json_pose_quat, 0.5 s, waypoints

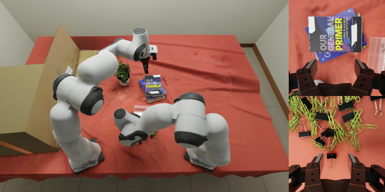R 139 135 49, -3 0 -100, -100 -2 3, 39. L 526 -26 301, 1 -14 -99, -100 -3 0, 60. Camera -186 8 1181, 48 -1 -88, -2 -100 1
{"right": {"position": [0.139, 0.135, 0.049], "rotation": [0.009, 0.713, -0.701, -0.009], "gripper": 0.039}, "left": {"position": [0.526, -0.026, 0.301], "rotation": [0.047, 0.717, -0.693, 0.051], "gripper": 0.060}}

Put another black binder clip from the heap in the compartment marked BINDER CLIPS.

{"right": {"position": [0.145, 0.146, 0.024], "rotation": [0.000, 0.706, -0.708, -0.001]}, "left": {"rotation": [0.047, 0.717, -0.693, 0.050]}}
